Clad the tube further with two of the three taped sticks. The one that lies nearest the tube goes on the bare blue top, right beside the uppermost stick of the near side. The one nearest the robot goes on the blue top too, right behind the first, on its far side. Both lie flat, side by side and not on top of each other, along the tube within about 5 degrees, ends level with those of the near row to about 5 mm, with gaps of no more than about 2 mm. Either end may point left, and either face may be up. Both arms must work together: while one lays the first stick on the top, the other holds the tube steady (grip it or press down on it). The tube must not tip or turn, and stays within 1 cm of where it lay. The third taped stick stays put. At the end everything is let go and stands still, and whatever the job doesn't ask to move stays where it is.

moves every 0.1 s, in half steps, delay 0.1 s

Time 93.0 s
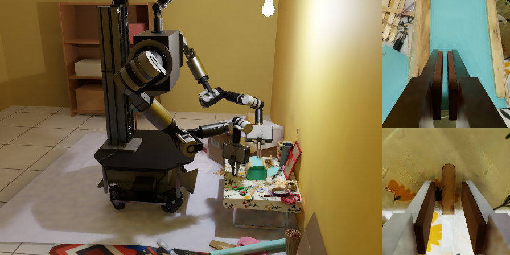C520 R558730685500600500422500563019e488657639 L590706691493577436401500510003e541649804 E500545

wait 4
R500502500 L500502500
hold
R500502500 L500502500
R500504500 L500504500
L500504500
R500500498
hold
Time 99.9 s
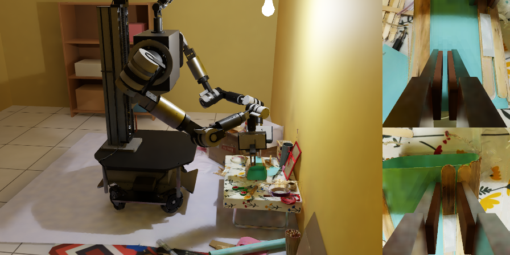C520 R580709676509600499401509512012e510650623 L590707691493577436401500510003e541649804 E500545

R494500501500492500500 L500500500
R496500500500494500500
hold
Re507498489
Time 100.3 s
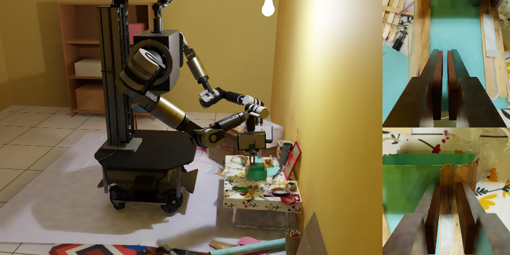C520 R579709676509600499401509508012e510650622 L590707691493577436401500510003e541649804 E500545

Re507498489
hold
hold
hold
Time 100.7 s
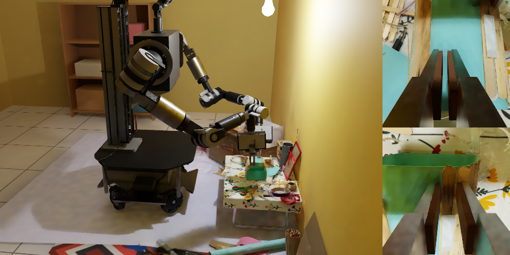C520 R579709676509600499401509508012e510650621 L590707691493577436401500510003e541649804 E500545

hold
hold
hold
hold
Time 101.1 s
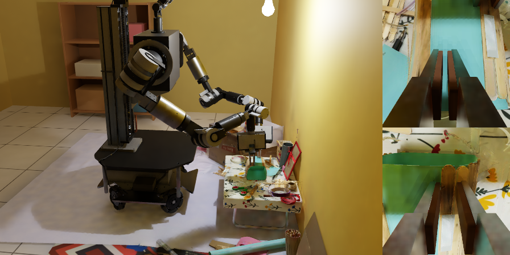C520 R579709676509600499401509507012e510650621 L590707691493577436401500510003e541649804 E500545

R500496500500500500508
R502494500500500500508
R495482505
R487472510
R462474533502508502500
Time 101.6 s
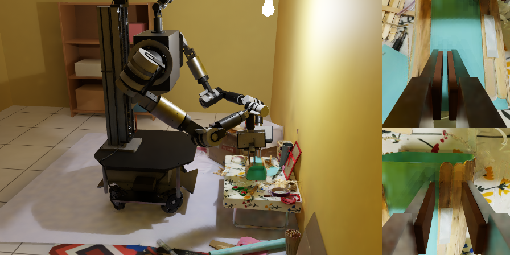C520 R578706676509600499401509507019e510650622 L590707691493577436401500510003e541649804 E500545

R438478552502516504500e483506526
R425496565501522506500e474508537
R420512572501524506500
R423528576503524506500
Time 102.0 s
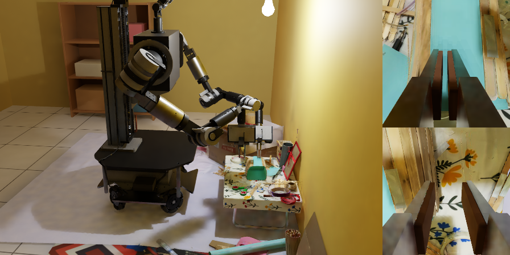C520 R564704688506600499403506522019e506651628 L590707691493577436401500510003e541649804 E500545

R429542575503524506500
R442554568501522506500
R455562562501520506500
R475558543500512504500
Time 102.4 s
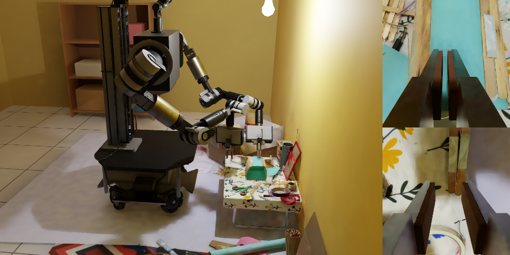C520 R551714703502600500408502539019e497652639 L590707691493577436401500510003e541649804 E500545

R491552527500506502500
R498534516
R501516506
R500506502
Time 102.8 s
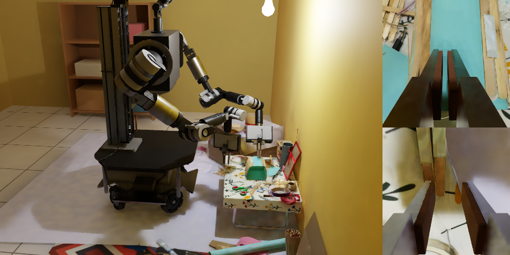C520 R549723709500600500410500543019e496651643 L590707691493577436401500510003e541649804 E500545

hold
hold
hold
R498504502506500497500
R497508504509500495500
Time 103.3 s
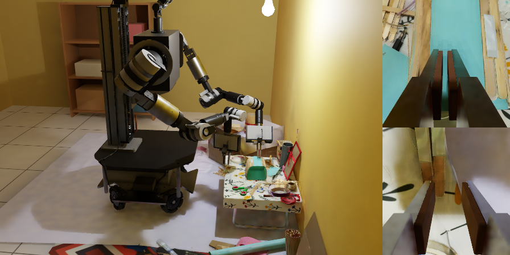C520 R549724709501600501410500543019e496651642 L590707691493577436401500510003e541649804 E500545

R495516505513500494500
R495518507517500494500
R494518503515500494500e453534481
R496520500515500492500e450532484
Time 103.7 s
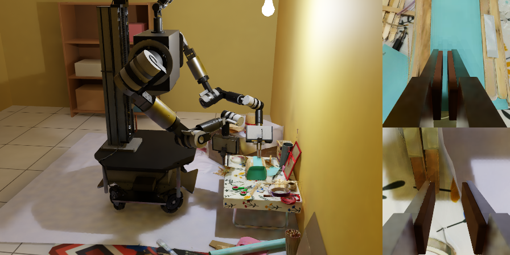C520 R548727710506599512410500544019e491657637 L590707691493577436401500510003e541649804 E500545

R494514503511500495500
R496508498506498497500
R498504498
hold
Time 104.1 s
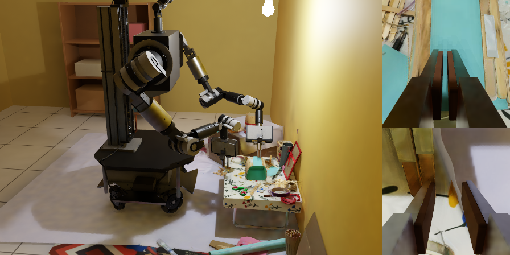C520 R548729711509598519410500543019e485661634 L590707691493577436401500510003e541649804 E500545

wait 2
R501500508
R504500516
R506500519
R505500522
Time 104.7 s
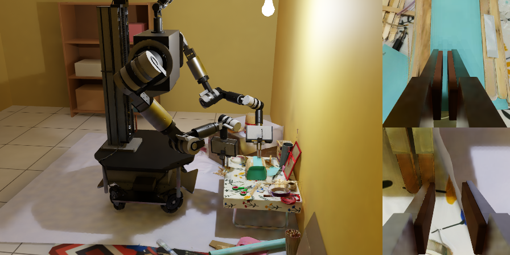C520 R548729713509598519410500543019e485660636 L590707691493577436401500510003e541649804 E500545

R505500522
R504500520e499488524
R504500516e497490525
R502500516
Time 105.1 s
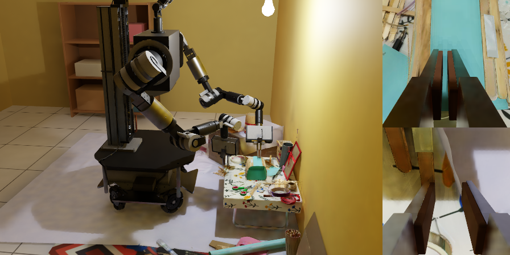C520 R549729717510598519410501543019e486658640 L590707691493577436401500510003e541649804 E500545

R504498514
R506502519e506488517
R503498512
R501500508
